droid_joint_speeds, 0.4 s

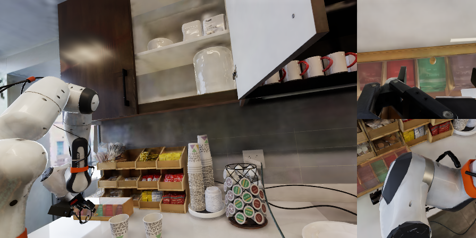R joints 30 36 26 -124 -126 146 142, 354 491 90, 58 30 -76, -41 91 5, 88. Camera 12 -614 469, 71 69 8, 70 -71 -10

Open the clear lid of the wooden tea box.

[0.06, 0.00, -0.04, 0.01, -0.15, 0.00, 0.00, 0.00]
